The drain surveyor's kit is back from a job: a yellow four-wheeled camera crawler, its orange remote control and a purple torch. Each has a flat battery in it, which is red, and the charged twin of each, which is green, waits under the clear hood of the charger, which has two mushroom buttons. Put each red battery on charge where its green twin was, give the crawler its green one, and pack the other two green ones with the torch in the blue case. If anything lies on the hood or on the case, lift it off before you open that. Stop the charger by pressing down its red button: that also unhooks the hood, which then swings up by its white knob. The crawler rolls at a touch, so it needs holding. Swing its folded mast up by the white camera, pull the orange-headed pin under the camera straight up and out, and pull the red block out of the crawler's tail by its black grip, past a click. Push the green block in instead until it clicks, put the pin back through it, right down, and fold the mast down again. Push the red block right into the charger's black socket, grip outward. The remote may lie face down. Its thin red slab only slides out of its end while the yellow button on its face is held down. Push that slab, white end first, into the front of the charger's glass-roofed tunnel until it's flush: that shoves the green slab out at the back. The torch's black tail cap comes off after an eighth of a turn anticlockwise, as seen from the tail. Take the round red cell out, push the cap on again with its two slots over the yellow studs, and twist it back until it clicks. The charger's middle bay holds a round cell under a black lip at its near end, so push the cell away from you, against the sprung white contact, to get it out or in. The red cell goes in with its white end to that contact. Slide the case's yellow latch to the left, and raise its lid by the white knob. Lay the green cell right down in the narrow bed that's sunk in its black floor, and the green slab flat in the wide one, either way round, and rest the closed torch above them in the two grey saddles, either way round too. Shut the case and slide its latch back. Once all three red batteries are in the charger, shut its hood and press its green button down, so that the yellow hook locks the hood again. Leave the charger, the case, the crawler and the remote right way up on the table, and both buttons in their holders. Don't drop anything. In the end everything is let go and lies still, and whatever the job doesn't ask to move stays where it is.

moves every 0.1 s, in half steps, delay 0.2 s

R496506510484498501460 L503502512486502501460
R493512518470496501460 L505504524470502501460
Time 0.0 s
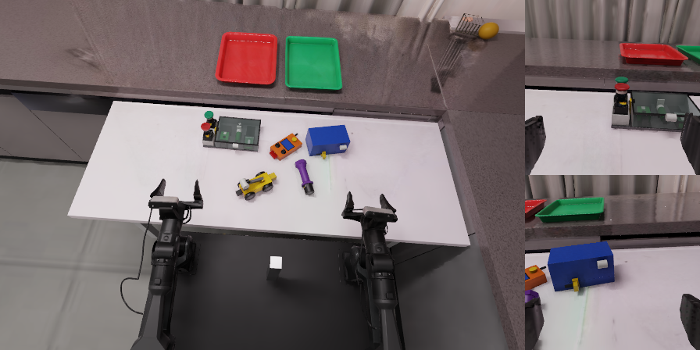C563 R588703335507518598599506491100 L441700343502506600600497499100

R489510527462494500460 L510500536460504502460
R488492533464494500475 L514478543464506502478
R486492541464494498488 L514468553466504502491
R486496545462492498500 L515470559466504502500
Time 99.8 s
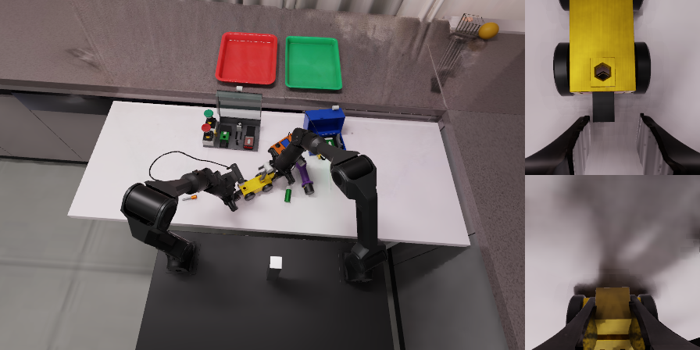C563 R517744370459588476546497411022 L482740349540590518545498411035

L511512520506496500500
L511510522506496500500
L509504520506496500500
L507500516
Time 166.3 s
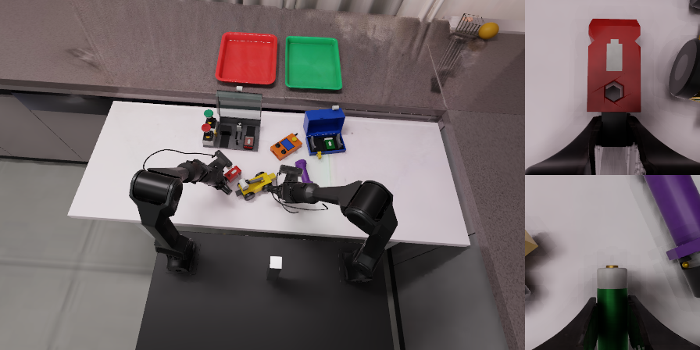C563 R532743356510591541598499479021 L470744365532590531570500428016

R543456566504488500490 L490460547502468500490
R539468568504486500490 L488474549504468500490
R535470572506484502490 L490476553506468500490
R534468575506484504490 L491480554506466500490
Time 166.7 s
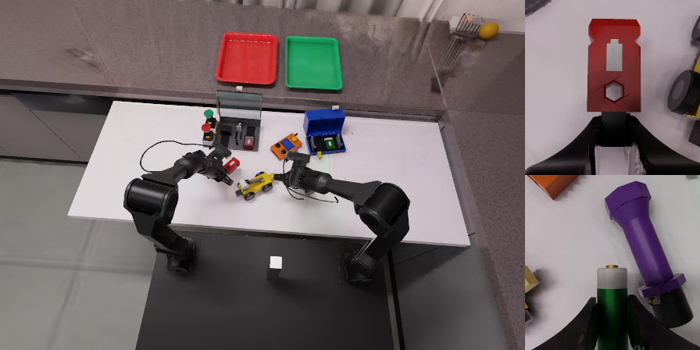C563 R537732363509591541598498482021 L470735369528590532577499436016

R528468575508484506490 L493482554506468500490
R528470579508484506490 L491488558506468500490
R528474583510482508490 L493492560506468500490
R526478583510482508490 L493494562508468500490
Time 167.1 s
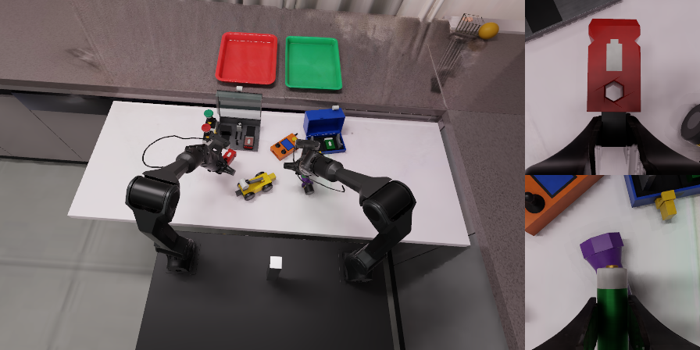C563 R547727374508591541599496489021 L468731376521591536588499452016

R526488587510484508490 L493498566508468500490
R528494591512484505490 L493502570510468498490
R528496591512486507490 L493504570510470498490
R528498591514486507490 L493506572512470497490
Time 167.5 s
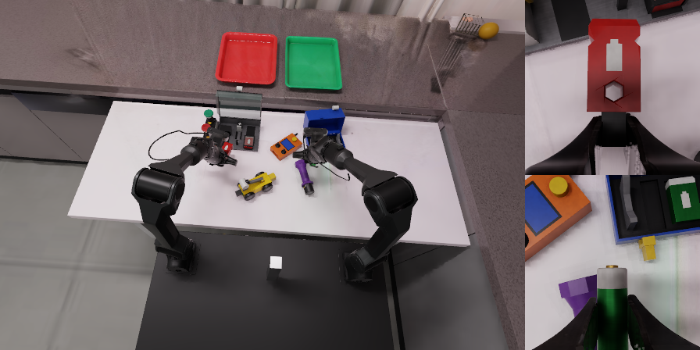C563 R554726385505591541600496496021 L467732383513592538595500468016

R528496595516488507490 L496506576512470497490
R528496595516488507490 L496504576514472497490
R531494597518488507490 L501496558514484497490
R533492599518490507490 L502488538514494499490
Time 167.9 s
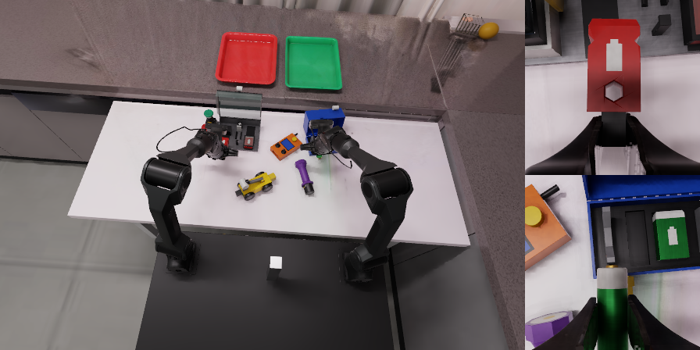C563 R561729396502591540600496503021 L465736391506592538599500486016

R532488595520490507490 L503482528514500499490
R520480575520494507490 L505480524514502497490
R504474552518498507490 L505482524512502497490
R496470538518500507490 L505482524512502497490
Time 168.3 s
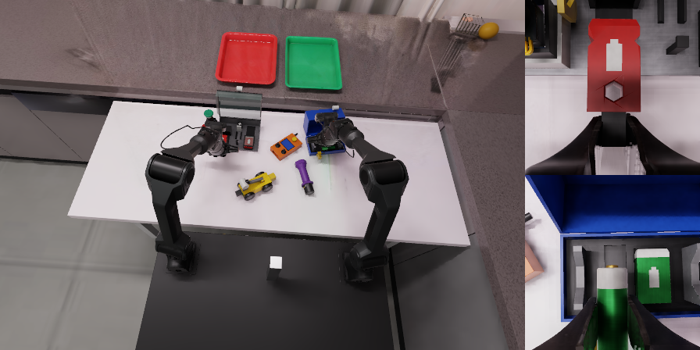C563 R567732406499591540600497509021 L464738394503592539600501492016

R491468532518502507490 L505482522512502497490
R493468530518502507490 L503486516510502498490
R493470530518504507490 L501502514506500500490
R493470530518504507490 L501514512
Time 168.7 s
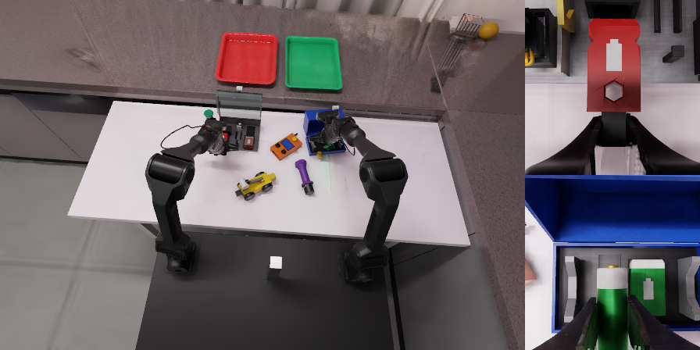C563 R568733409498591541599497511021 L465737396504591542600500492016

R495484528516502505490 L498522510
R497500522512502505490 L498526508
R499512514508502504490 L498522508
R500518506 L498516506
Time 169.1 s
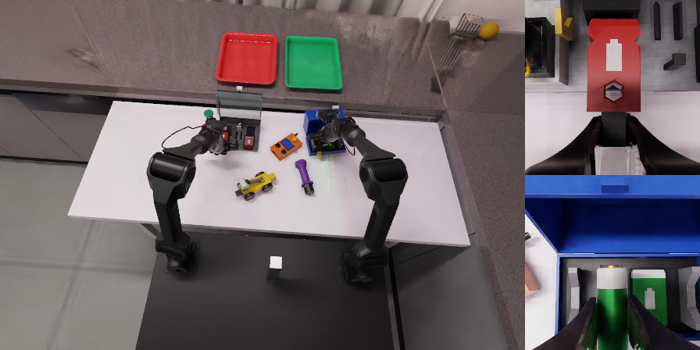C563 R568732411496589545599499510021 L465738398504590543600501491016

R500522502 L498514504
R500522502 L500512504
R500520504 L500512506
R500520502 L500514504
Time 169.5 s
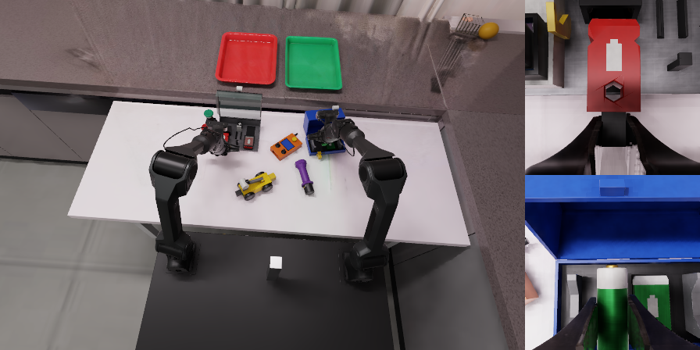C563 R568734412496588546600499510021 L465741398504590543600501490016

R500520502 L500514506
R500514502 L500508504
R500508502 L500504502
R500504502
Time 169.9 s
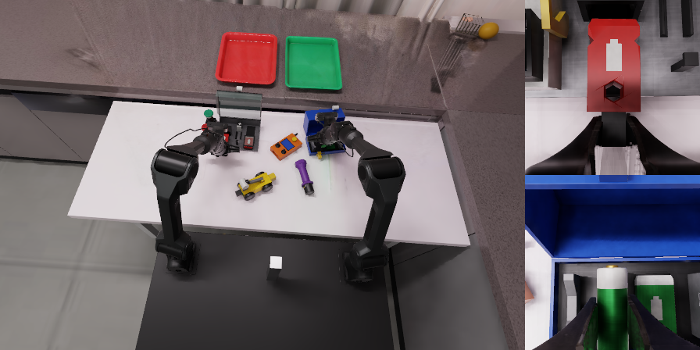C563 R567737412496588546600500510021 L465743399504590543600501490016

hold
hold
hold
hold
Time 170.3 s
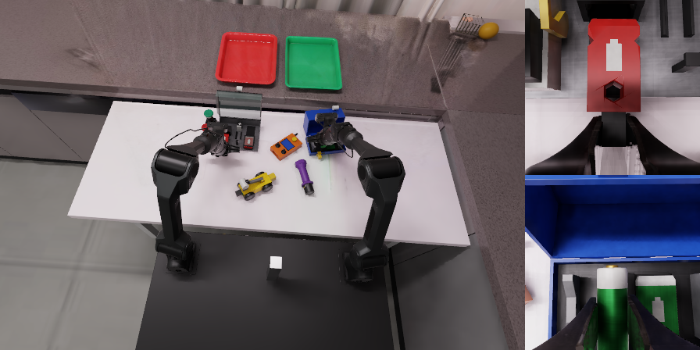C563 R567738412496588547600500509021 L465744399504590543600501491016

hold
hold
R502510500 L500506506
R502520500498498498490 L503510512502500500490
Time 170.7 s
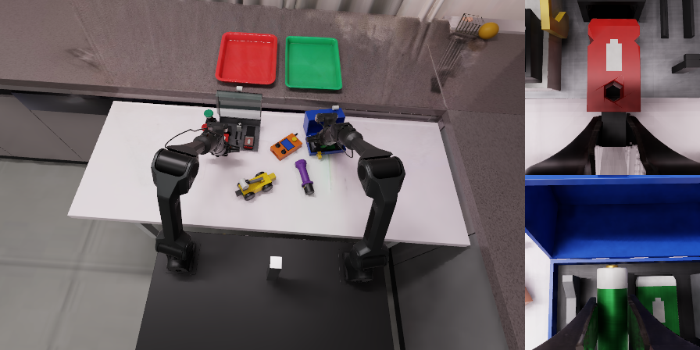C563 R567738412496588547600500509021 L465744399504590544600500491016

R502528500 L503508512
R502528500496498498490 L502504508
R502524500 L501498512
R502520500 L501498518
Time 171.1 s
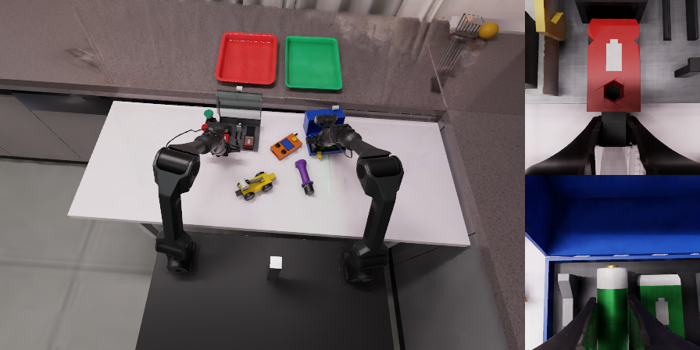C563 R567741412496588546600500509021 L466745400503590544600500491016

R502510502 L501498522
R502504502 L499498522
L501498522
L501498522
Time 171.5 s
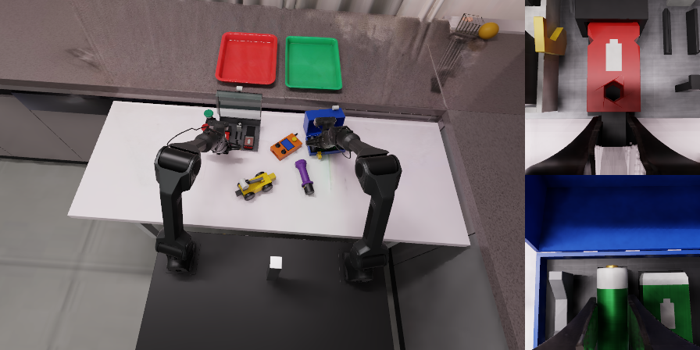C563 R568744412496589546600500509021 L466745403504589545600500491016

L501498514
R500498498 L500498510
R500498496 L500498510
R500498494 L500498510
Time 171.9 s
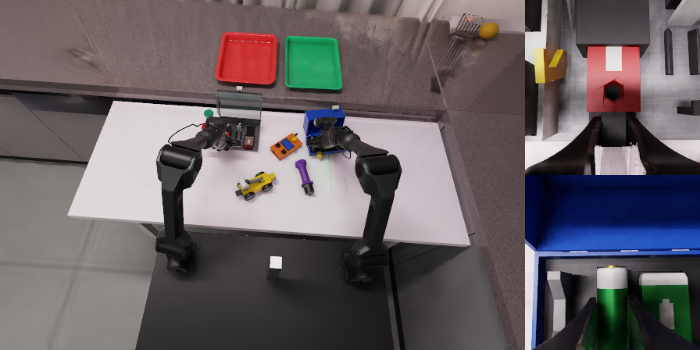C563 R568745412496589546600500510021 L466745407503589545600501491016

R500496494 L500498506
R502496492 L500498506
R502496492 L500498506
R500496494 L500498506
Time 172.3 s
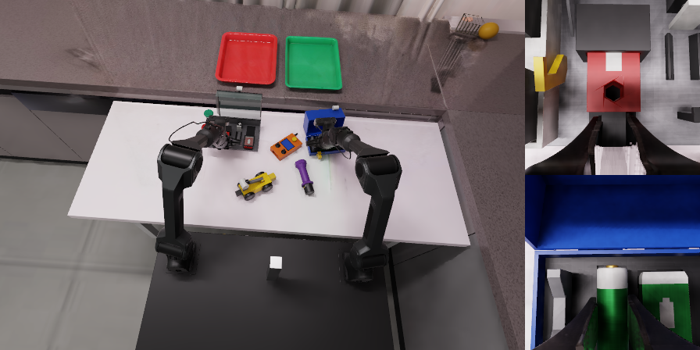C563 R568745412496589546600500510021 L466745408503590544600501492016

R500500496494500500490 L500498506
R500502496490500498490 L500498506
R500504496488500499490 L500498506
R500508498486502499490 L500498506
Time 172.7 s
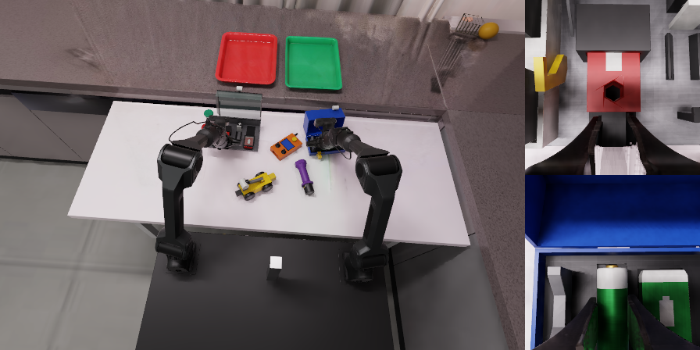C563 R568745411496589546599499510021 L466745408503590544600501492016

R500508498488502499490 L500498506
R500504496492500498490 L500498506
R500502496 L500498506
R500502496 L500498506
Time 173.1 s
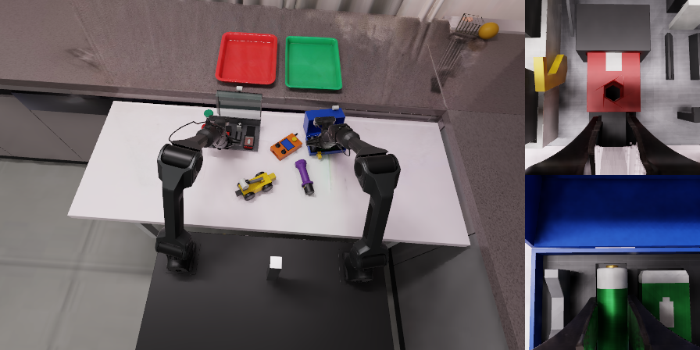C563 R568745412497591541599499510021 L466745408503590544600501492016

R498502496 L500498506
R500502496 L500498506
R498502496 L500498506
R498502498 L500498506
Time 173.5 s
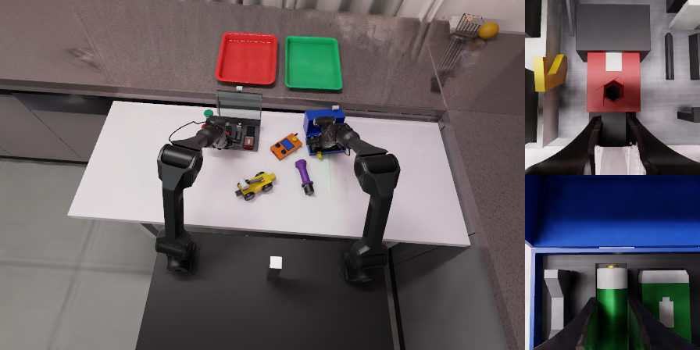C563 R568745412497591541599499510021 L466745408503590544600501492016

L500498506
L500498506
L500498506
L500498506
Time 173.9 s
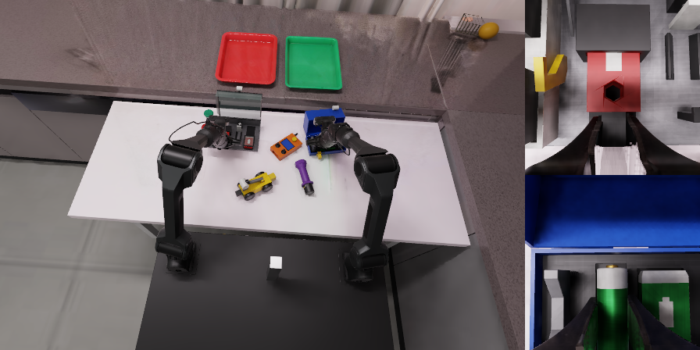C563 R568745412497592540599499510021 L466745408503590544600501492016

L500498506
R500502498498502500514 L500498506502500500521
R500502498498502500506 L500498506502500500521
L500498504502500500516
L500496502
R500498504 L500496502
